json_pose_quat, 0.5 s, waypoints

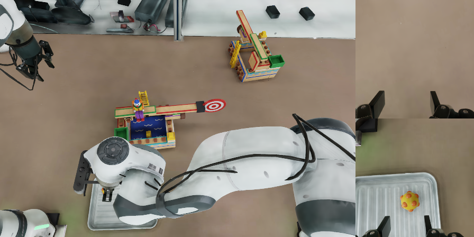R 151 242 96, -4 29 -96, 100 2 -4, 49. L 535 504 240, -1 4 -100, 95 -30 -2, 64. Camera 11 -1 904, 45 0 -89, 2 -100 1
{"right": {"position": [0.151, 0.242, 0.096], "rotation": [0.116, -0.693, -0.706, -0.089], "gripper": 0.049}, "left": {"position": [0.535, 0.504, 0.240], "rotation": [0.018, -0.807, -0.590, -0.006], "gripper": 0.064}}

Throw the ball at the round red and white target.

{"right": {"position": [0.150, 0.245, 0.091], "rotation": [0.105, -0.691, -0.708, -0.102], "gripper": 0.050}, "left": {"position": [0.537, 0.500, 0.243], "rotation": [0.000, -0.810, -0.586, 0.000]}}
